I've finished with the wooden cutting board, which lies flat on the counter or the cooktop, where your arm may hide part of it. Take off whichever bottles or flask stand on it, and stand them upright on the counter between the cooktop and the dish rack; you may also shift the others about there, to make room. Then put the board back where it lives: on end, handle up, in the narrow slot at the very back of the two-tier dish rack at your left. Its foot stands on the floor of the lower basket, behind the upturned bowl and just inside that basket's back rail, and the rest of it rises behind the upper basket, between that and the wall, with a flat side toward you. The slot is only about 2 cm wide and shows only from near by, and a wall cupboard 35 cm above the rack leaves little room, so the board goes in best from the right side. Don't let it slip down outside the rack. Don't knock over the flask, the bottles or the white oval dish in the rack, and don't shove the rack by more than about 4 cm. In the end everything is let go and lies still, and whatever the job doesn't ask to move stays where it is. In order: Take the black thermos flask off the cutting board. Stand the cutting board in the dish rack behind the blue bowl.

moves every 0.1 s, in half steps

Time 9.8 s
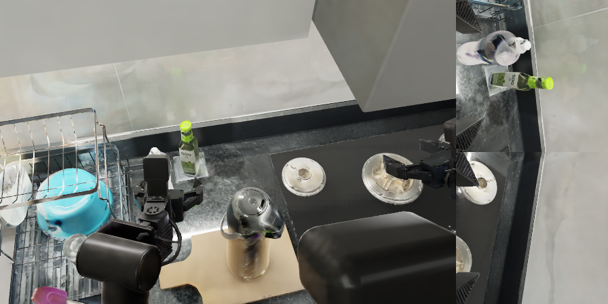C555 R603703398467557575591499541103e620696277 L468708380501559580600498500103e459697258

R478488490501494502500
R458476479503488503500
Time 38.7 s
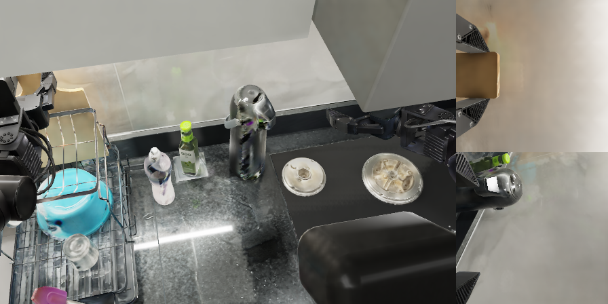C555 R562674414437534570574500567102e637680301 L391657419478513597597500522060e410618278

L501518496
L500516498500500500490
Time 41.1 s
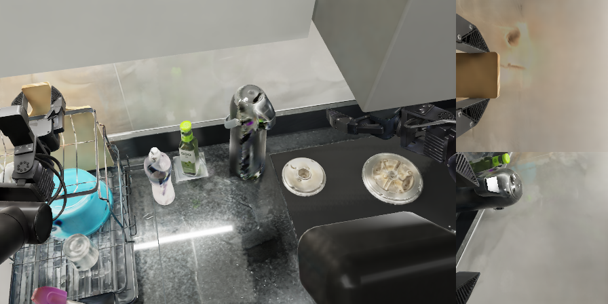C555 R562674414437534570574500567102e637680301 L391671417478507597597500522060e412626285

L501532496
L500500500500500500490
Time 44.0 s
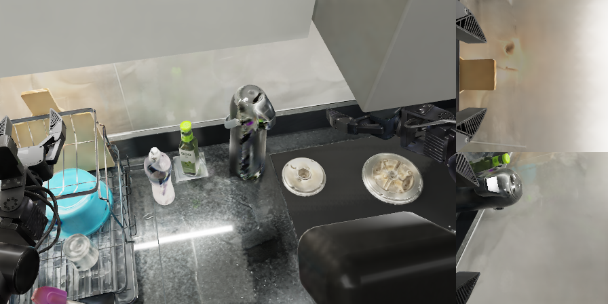C555 R562674414437534570574500567102e637680301 L396662393478506597597500522085e409637248

hold
hold
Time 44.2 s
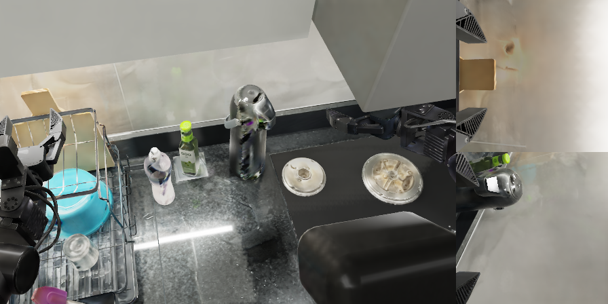C555 R562674414437534570574500567102e637680301 L396662393478506597597500522085e409637248

hold
hold
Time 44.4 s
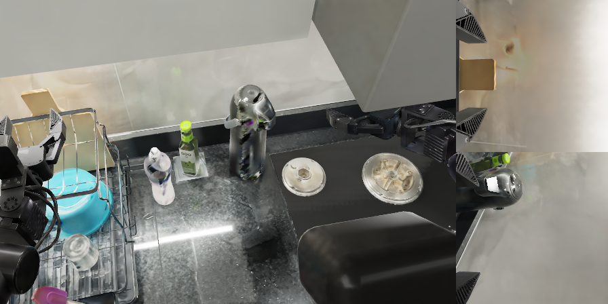C555 R562674414437534570574500567102e637680301 L396662393478506597597500522085e409637248

hold
hold
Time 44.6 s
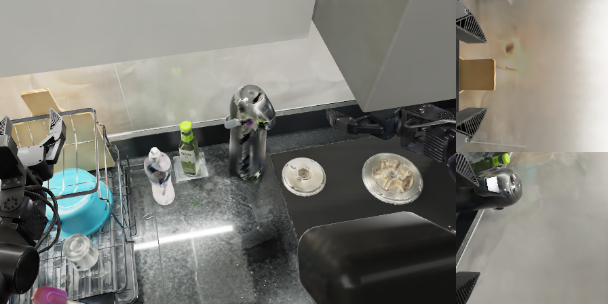C555 R562674414437534570574500567102e637680301 L396662393478506597597500522085e409637248

hold
hold
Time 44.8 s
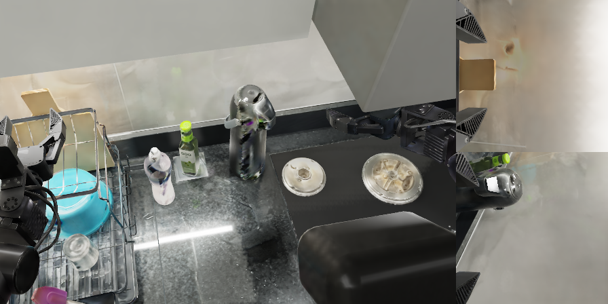C555 R562674414437534570574500567102e637680301 L396662393478506597597500522085e409637248

done
